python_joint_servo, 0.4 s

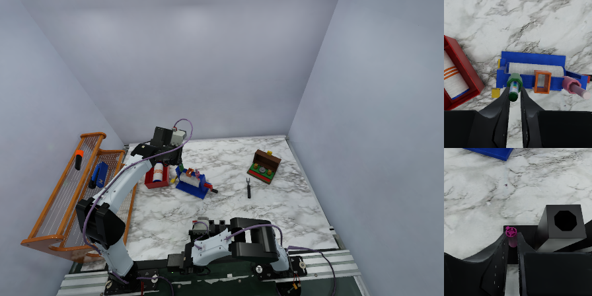R joints 86 114 66 -47 71 96, 168 14 50, 93 -8 -35, -9 -100 -2, 12. L joints -24 106 105 -47 0 0, 436 111 213, 61 -27 -75, -40 -92 1, 11. Camera -111 -68 879, 67 -4 -74, -8 -100 -2
right.servo_j([1.507, 1.988, 1.149, -0.818, 1.242, 1.676])
right.gripper.move(0.012)
left.servo_j([-0.427, 1.855, 1.839, -0.827, 0.007, -0.004])
left.gripper.move(0.011)

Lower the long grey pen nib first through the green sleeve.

right.servo_j([1.507, 2.017, 1.145, -0.791, 1.215, 1.673])
right.gripper.move(0.009)
left.servo_j([-0.428, 1.843, 1.813, -0.815, 0.011, -0.009])
left.gripper.move(0.009)
